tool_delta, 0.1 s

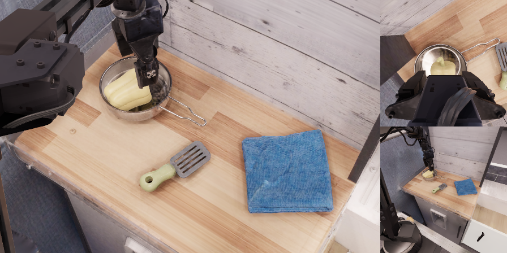R -67 518 453, 3 100 2, 43 0 -90, 52. Camera 595, 0 83 56, 100 0 0

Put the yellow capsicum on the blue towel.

R492495507500498500500
